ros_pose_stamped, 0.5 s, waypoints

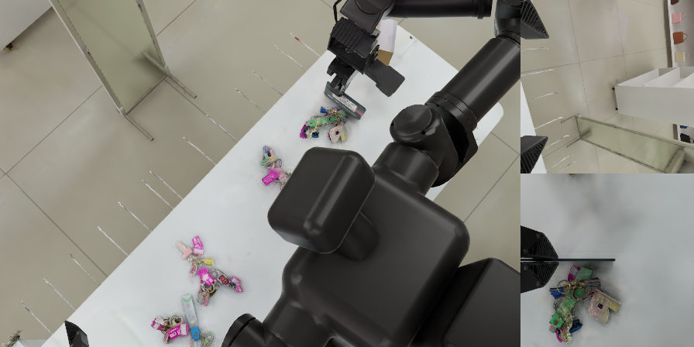R 225 -387 78, 1 0 -100, 6 100 0, 3. L 374 444 234, 74 -29 -61, -36 -93 1, 103. Camera 44 194 1316, 16 -23 -96, -81 -59 0
right_pose: {position: {x: 0.2252, y: -0.3867, z: 0.0777}, orientation: {x: 0.032, y: 0.999, z: -0.001, w: 0.004}}
right_gripper: {position: 0.0030}
left_pose: {position: {x: 0.3745, y: 0.4444, z: 0.2343}, orientation: {x: 0.882, y: -0.160, z: 0.434, w: 0.087}}
left_gripper: {position: 0.1030}

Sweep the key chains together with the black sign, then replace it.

right_pose: {position: {x: 0.2358, y: -0.2903, z: 0.0782}, orientation: {x: 0.019, y: 1.000, z: 0.000, w: 0.001}}
right_gripper: {position: 0.0000}
